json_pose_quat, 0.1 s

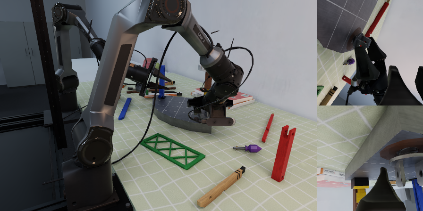R 403 -136 66, 25 71 -66, -93 37 4, 51. L 316 -25 148, 79 -53 -32, 46 16 87, 23. Camera -46 -676 337, 42 84 -34, 89 -45 0
{"right": {"position": [0.403, -0.136, 0.066], "rotation": [0.328, -0.506, 0.758, 0.248], "gripper": 0.051}, "left": {"position": [0.316, -0.025, 0.148], "rotation": [0.560, 0.626, 0.517, 0.166], "gripper": 0.023}}

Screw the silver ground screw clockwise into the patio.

{"right": {"position": [0.403, -0.139, 0.069], "gripper": 0.056}, "left": {"position": [0.316, -0.025, 0.149], "rotation": [0.559, 0.627, 0.516, 0.167]}}
